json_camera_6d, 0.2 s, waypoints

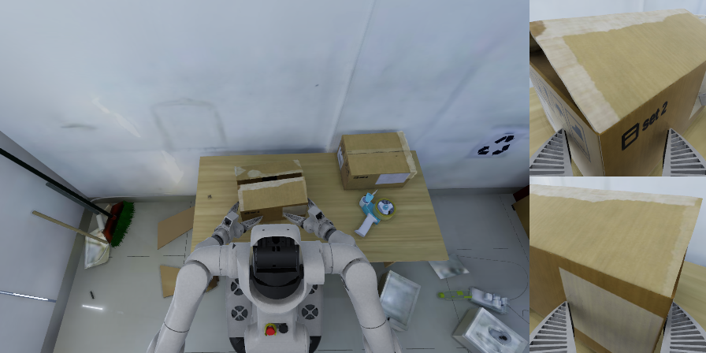R 145 141 1370, -50 -38 77, 80 -54 25, 120. L -72 160 1368, 49 -41 77, 83 48 -27, 120. Camera 1373, -2 -48 -87
{"right": {"position": [0.145, 0.141, 1.370], "rotation": [-0.322, -0.747, -0.582, 0.801, -0.542, 0.252], "gripper": 0.120}, "left": {"position": [-0.072, 0.160, 1.368], "rotation": [0.260, -0.773, -0.578, 0.831, 0.484, -0.274], "gripper": 0.120}}

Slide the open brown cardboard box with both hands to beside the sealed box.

{"right": {"position": [0.169, 0.153, 1.356], "rotation": [-0.304, -0.752, -0.585, 0.807, -0.529, 0.261], "gripper": 0.119}, "left": {"position": [-0.030, 0.165, 1.355], "rotation": [0.258, -0.766, -0.589, 0.811, 0.503, -0.299], "gripper": 0.119}}
